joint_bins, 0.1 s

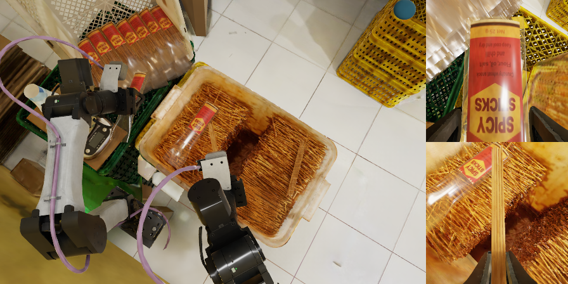R joints 59 76 80 -52 16 8, 226 49 291, 57 39 -72, 66 -74 12, 11. L joints 40 77 68 -55 26 9, 287 371 210, 58 -8 -81, 32 -89 32, 53. Camera 151 14 925, 20 13 -97, 53 -85 -1

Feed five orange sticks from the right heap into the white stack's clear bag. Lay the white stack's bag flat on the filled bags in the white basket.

131 134 137 125 123 123 28 124 130 139 122 117 112 136
